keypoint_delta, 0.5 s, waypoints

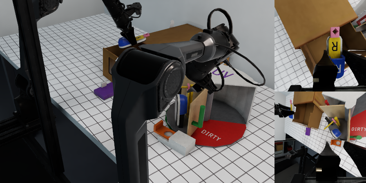R 135 412 711, -23 79 58, 68 55 -48, 46. L -18 437 1095, 45 89 5, 14 -1 -99, 45. Camera 626, 0 53 85, 100 0 0

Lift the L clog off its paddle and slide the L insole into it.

R488511541515559432564503478 L499503501491502544503501454
